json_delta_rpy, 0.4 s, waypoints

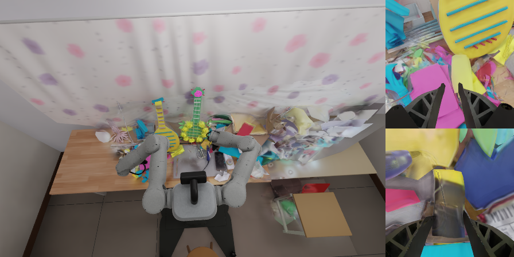R 475 -225 30, 20 -14 -97, 85 -47 24, 42. L 360 372 160, 57 -24 -79, -38 -92 1, 23. Camera -110 0 1374, 49 -1 -87, -5 -100 -2

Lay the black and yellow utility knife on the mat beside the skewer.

{"right": {"position": {"x": -11.4, "y": -17.3, "z": 8.2}, "rotation": {"roll": -0.2, "pitch": 0.6, "yaw": -0.7}, "grip": 0.00}, "left": {"position": {"x": 0.0, "y": 0.0, "z": -0.1}, "rotation": {"roll": 0.0, "pitch": 0.0, "yaw": -0.1}}}
